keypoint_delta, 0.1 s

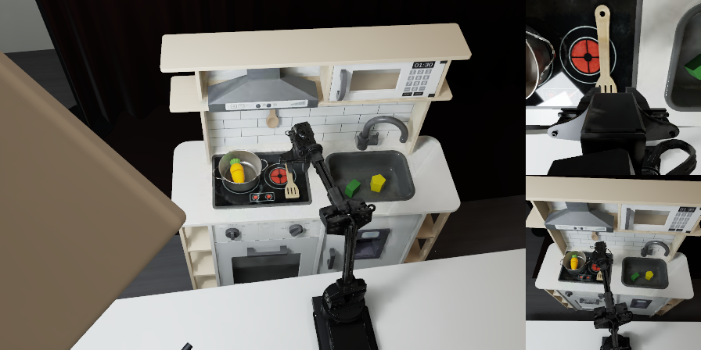R 98 1145 872, -2 100 1, 100 2 6, 30. Camera 1289, 0 80 59, 100 0 0

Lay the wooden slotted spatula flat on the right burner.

R509479466493497522502498524
